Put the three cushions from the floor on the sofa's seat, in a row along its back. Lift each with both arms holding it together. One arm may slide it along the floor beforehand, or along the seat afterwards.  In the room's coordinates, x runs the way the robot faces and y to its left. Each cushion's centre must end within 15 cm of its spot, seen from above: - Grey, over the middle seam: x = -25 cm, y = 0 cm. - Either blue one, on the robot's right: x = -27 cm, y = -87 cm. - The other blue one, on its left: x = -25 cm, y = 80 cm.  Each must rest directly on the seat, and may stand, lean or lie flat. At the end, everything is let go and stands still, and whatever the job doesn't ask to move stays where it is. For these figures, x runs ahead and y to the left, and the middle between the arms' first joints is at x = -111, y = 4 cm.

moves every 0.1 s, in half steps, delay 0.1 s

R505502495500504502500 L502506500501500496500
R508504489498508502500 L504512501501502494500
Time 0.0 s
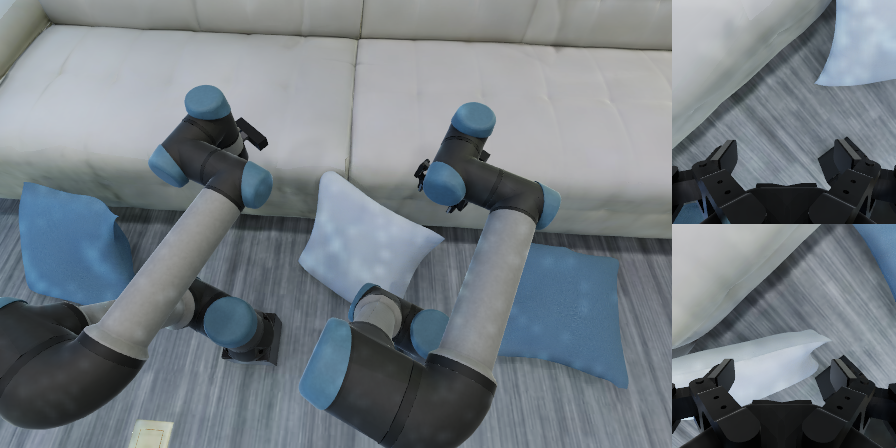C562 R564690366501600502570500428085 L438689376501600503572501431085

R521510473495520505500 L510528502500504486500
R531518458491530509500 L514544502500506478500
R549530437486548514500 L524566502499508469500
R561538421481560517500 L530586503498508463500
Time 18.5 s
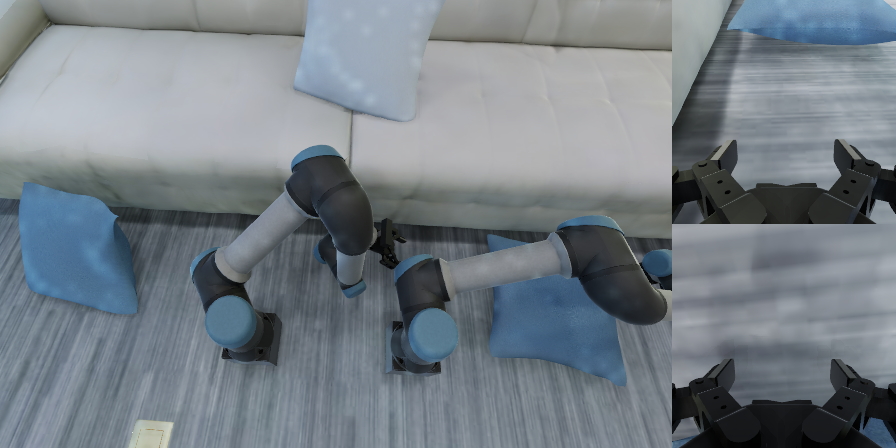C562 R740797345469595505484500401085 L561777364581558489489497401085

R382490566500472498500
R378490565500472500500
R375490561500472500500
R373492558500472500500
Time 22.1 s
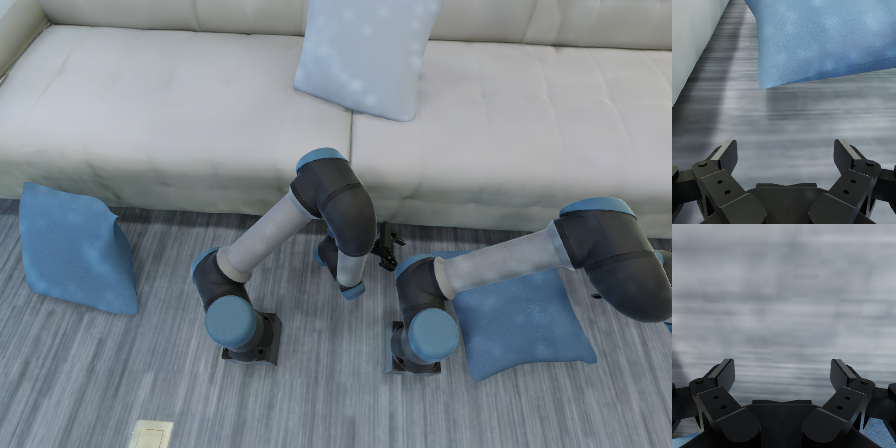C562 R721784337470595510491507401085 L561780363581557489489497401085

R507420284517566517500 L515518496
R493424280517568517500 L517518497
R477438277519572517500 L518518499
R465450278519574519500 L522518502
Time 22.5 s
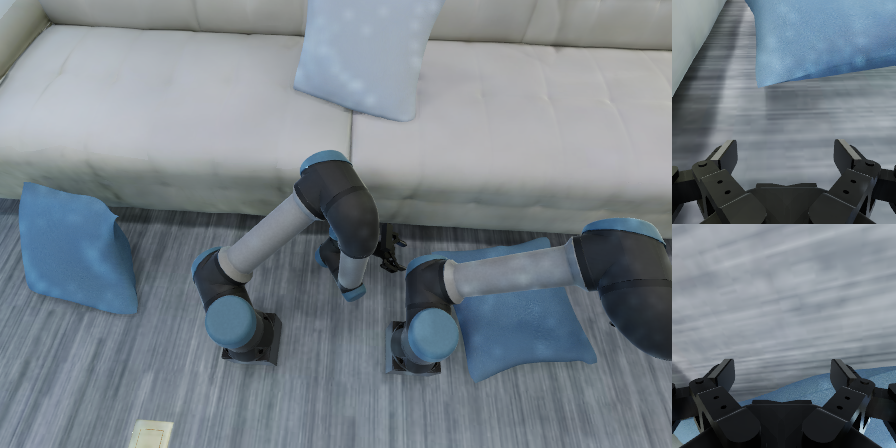C562 R723774312468591524464512407085 L562781362581557489489497401085

R451476279523576520500 L526520504502498500500
R442496282525578520500 L529520507
R430536308531578521500 L539520506502500498500
R419570335535578522500 L548520506
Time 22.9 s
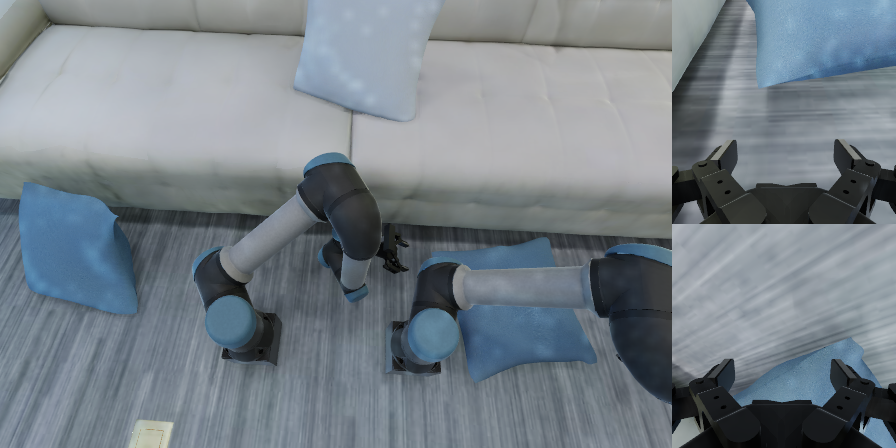C562 R718771285471586542437515424085 L565783363581557490489498401085

R420590382536570518500 L554520503502504498500
R422604420534562516500 L557518501
R436592455528548513500 L549516498
R449576478523536508500 L539512496500504500500
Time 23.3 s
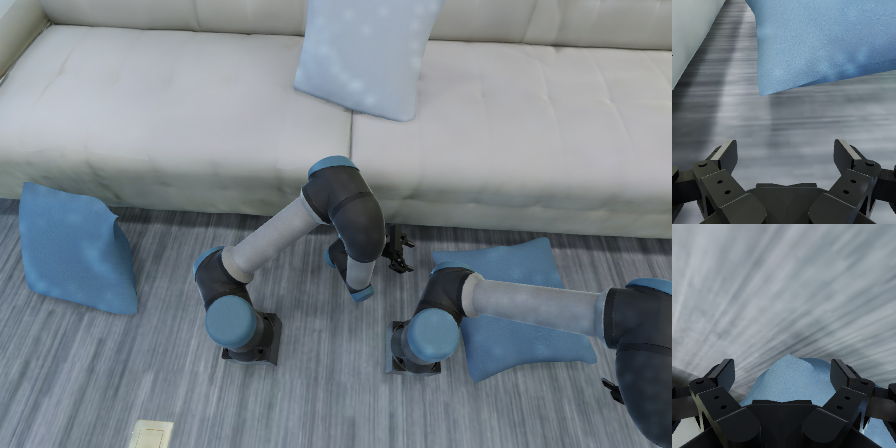C562 R709779269480577561416519448085 L570785363582557490488499401085

R467554491515524507500 L527510496
R478534496510514504500 L516508499
R488522498506508503500 L511506498
R494514499 L506504499
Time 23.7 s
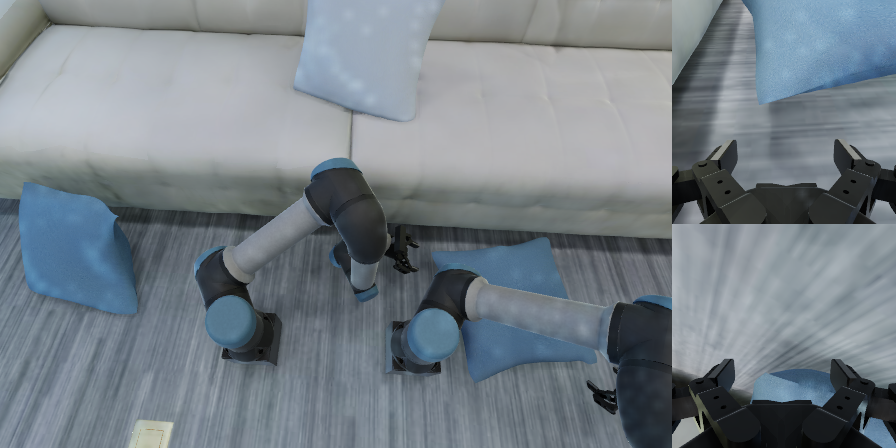C562 R704786267485572568411520460085 L574786363582557489487499401085

R496510499 L504504499
R496510499 L502504498
R498508500 L502504498
R498506500
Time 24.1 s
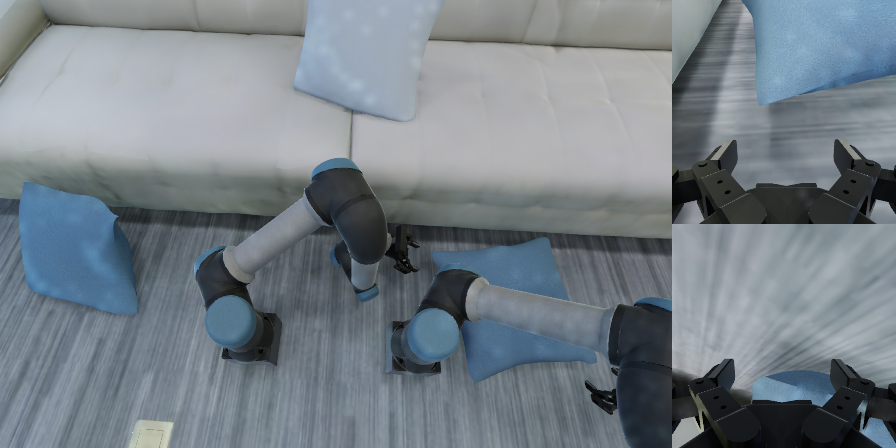C562 R704787267486571569410520461085 L575786363582557489487499401085

hold
hold
hold
hold
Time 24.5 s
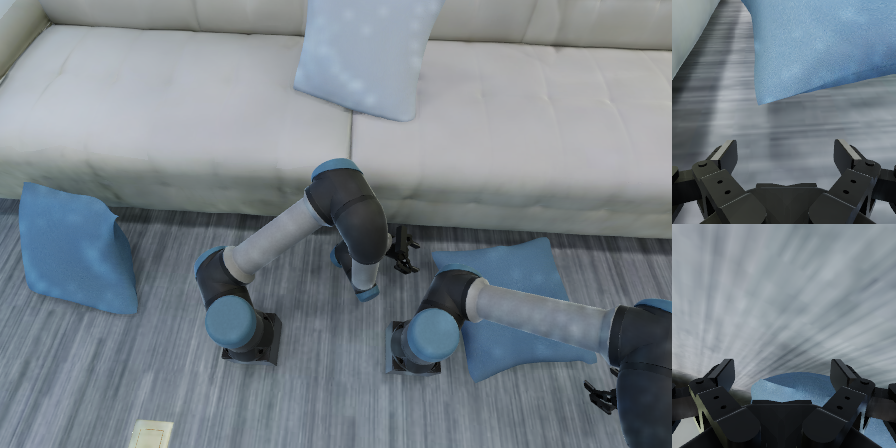C562 R703788267486571569410520462085 L575787363581557488487499401085

hold
R499502508 L507502497
R495506515 L515506494
R486520534 L539516486
R479530553 L560526481
R471538566 L575532476
R466542571 L583536473
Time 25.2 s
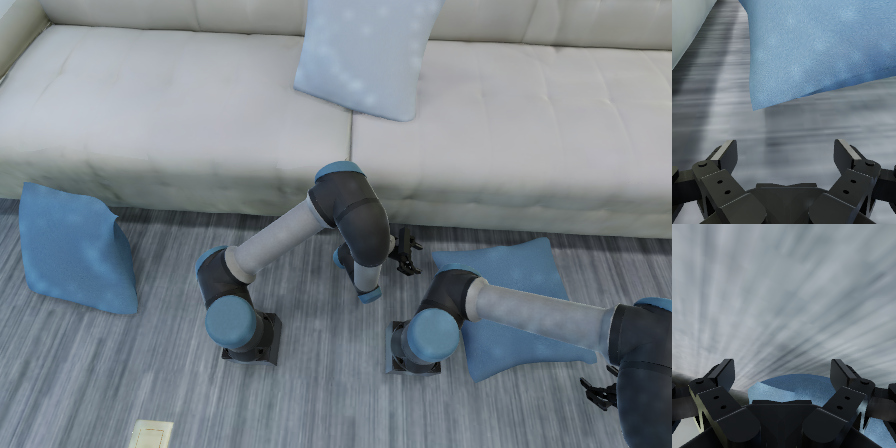C562 R702790270486571569410520462085 L579788362581557488486499401085

R465538567 L577534474
R468536560 L571530477
R474528548 L556524481
R477522539 L545520485
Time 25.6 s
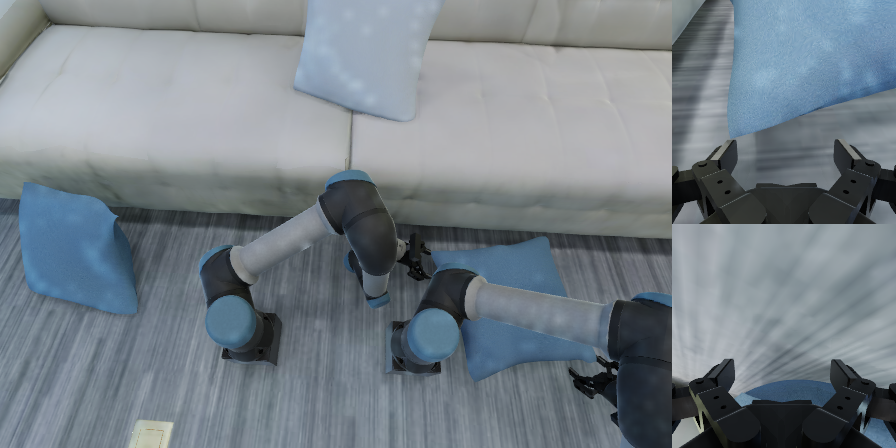C562 R698794278486571569410520462085 L588792358582557488486499401085

R485516528 L530514491
R489510520 L519508493
R492506515 L511504494
R494504511 L507502495
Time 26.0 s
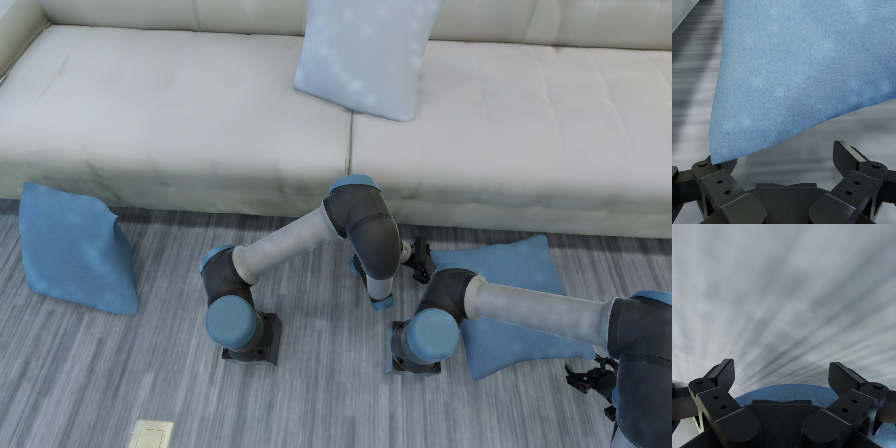C562 R696796281487571569410520462085 L592794357581557489487499401085

R494504511 L505500497
R494502509 L503500496
R494502509 L503500496
R494502509
R491492509 L509490497
R485482506 L513480496
R480450497500504500500 L520448501500506500500
R478420486500508500500 L528416504500510498500
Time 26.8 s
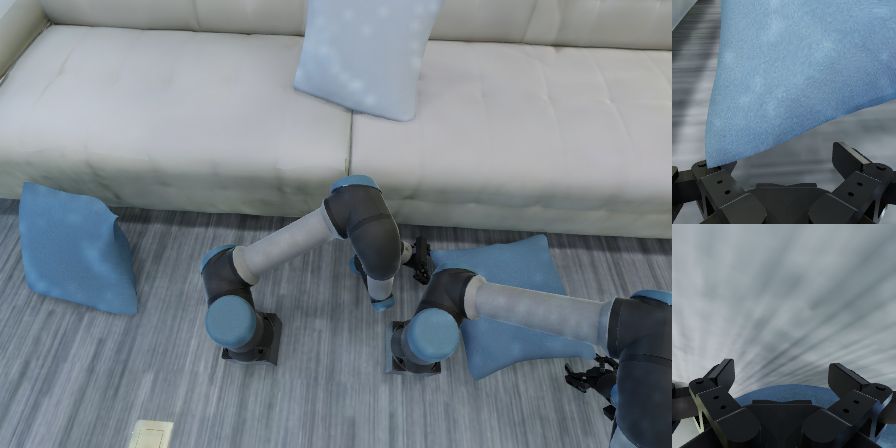C562 R696796281487571569410520462085 L592794357581557489487499401085

R477376478500514502500 L535368510500516498500
R476340472502516502500 L542330513500520498500
R480312472502518502500 L548298514498520498500
R482292475502516502500 L550278514498520498500
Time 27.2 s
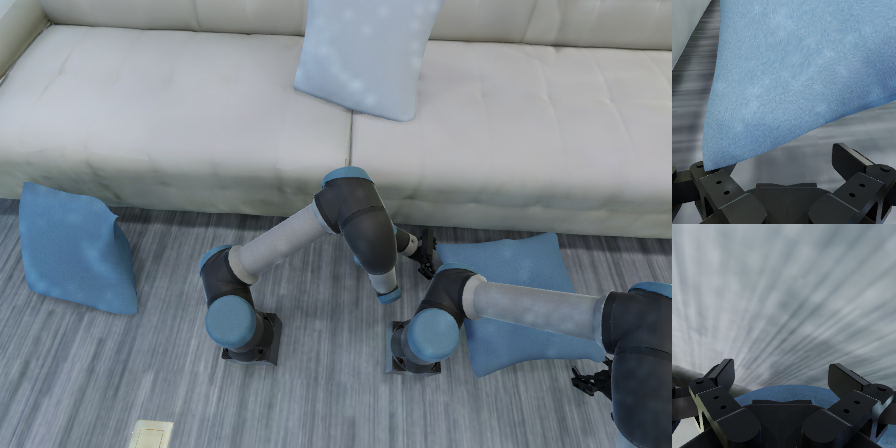C562 R695783278491572569408521466085 L596782359580558485483499402085

R491282482502514502500 L552266515499518496500
R496276489502512502500 L552260515501516496500
R506272501502510502500 L552256515501514496500
R513270510502506502500 L552254515501510496500
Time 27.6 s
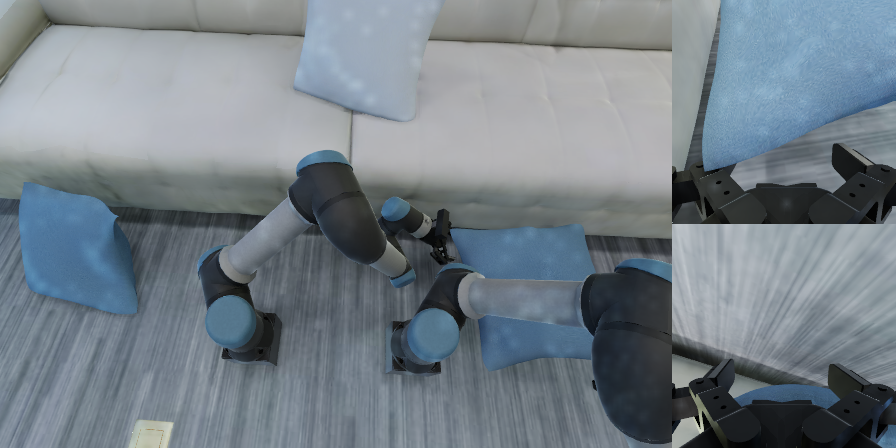C562 R694758274496571570406521473085 L601758362579558480476498403085

R521270522 L550254516501508496500
R527268533 L550254518501506496500
R534270550 L546256526
R538272563500496502500 L546260532501500496500
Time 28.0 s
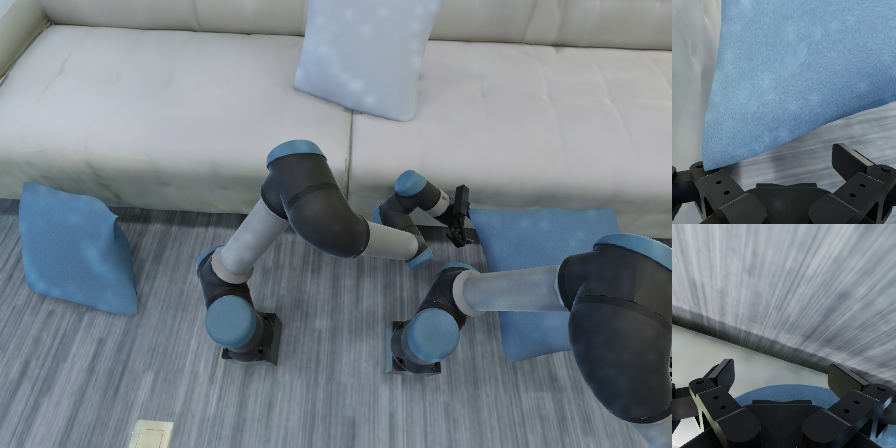C562 R697731275497571570405521476085 L607730366579558478474499404085

R543282586500494502500 L541268545499498496500
R546288603500490502500 L537276557499496496500
R550308632500488502500 L531296574499492496500
R550324654500486500500 L524312587500490498500
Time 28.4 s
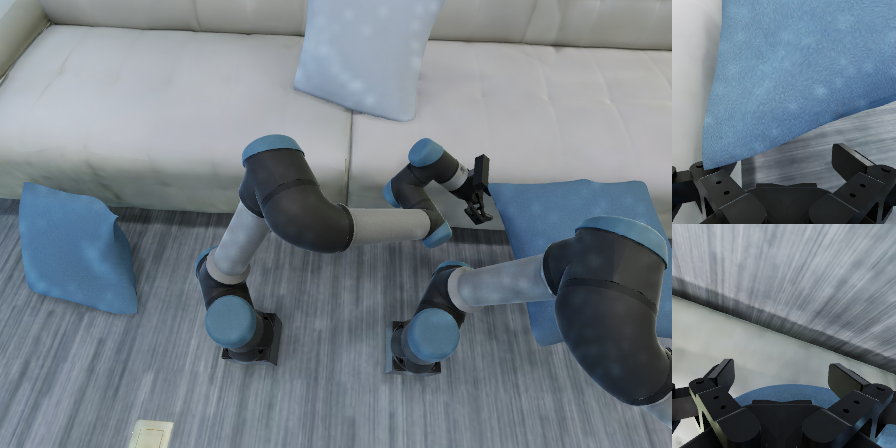C562 R703706282496571570405520474085 L612705372579558479475499403085

R550350680500482500500 L516340602500488498500
R547374698500480500500 L508364613500486498500
R544402716502478500500 L500392624500484498500
R540426725502478502500 L495414629500482498500
